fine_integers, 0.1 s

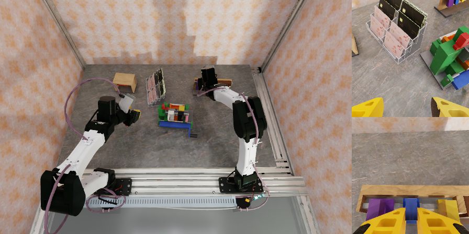R 542 -173 113, 78 -3 -63, -4 -100 0, 10. L 318 198 177, 70 -43 -58, -53 -85 -1, 45. Camera -164 10 953, 49 -1 -87, -1 -100 1
54205,-17273,11258,28208,-496,13479,985,31792,19835,17681,24885,-7146,12909,4456

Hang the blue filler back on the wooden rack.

54134,-17279,11251,28130,-442,13476,2114,31804,19834,17705,24884,-7146,12912,4388
